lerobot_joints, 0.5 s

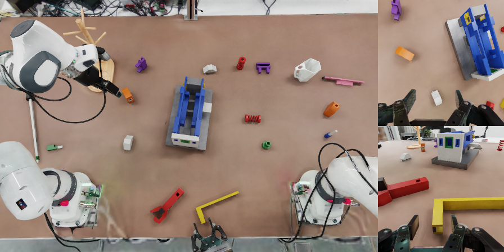R joints -4 -58 131 -117 -20 129 131, -145 -30 33, 82 29 -48, 34 -94 1, 56. L joints -52 -36 28 -156 -4 133 4, 333 316 271, 0 -35 -94, -47 -83 31, 70. Camera -86 22 1039, 34 0 -94, -1 -100 0
{"right_j1.pos": -3.6, "right_j2.pos": -58.0, "right_j3.pos": 131.1, "right_j4.pos": -117.4, "right_j5.pos": -20.5, "right_j6.pos": 129.2, "right_j7.pos": 131.0, "right_grip.pos": 66, "left_j1.pos": -51.8, "left_j2.pos": -36.2, "left_j3.pos": 28.1, "left_j4.pos": -155.9, "left_j5.pos": -3.6, "left_j6.pos": 132.9, "left_j7.pos": 3.5, "left_grip.pos": 82}

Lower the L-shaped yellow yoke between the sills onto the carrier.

{"right_j1.pos": -4.6, "right_j2.pos": -58.3, "right_j3.pos": 131.6, "right_j4.pos": -118.6, "right_j5.pos": -20.4, "right_j6.pos": 132.3, "right_j7.pos": 131.1, "right_grip.pos": 52, "left_j1.pos": -51.8, "left_j2.pos": -36.2, "left_j3.pos": 28.1, "left_j4.pos": -155.9, "left_j5.pos": -3.6, "left_j6.pos": 132.9, "left_j7.pos": 3.5, "left_grip.pos": 82}
